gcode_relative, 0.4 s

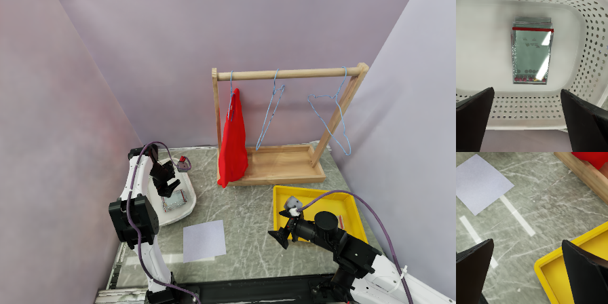R 195 -93 201, 58 72 -37, 78 -63 0, 85. L 404 357 141, 11 -28 -95, -91 -42 2, 80. Camera -53 73 893, 66 -1 -75, -5 -100 -3

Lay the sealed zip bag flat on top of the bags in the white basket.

T1 G91 G1 X0.0 Y0.0 Z0.0 A0.0 B0.0 C0.0 S85.6
T2 G91 G1 X0.5 Y-0.3 Z-0.1 A0.0 B-0.1 C-0.2 S80.1
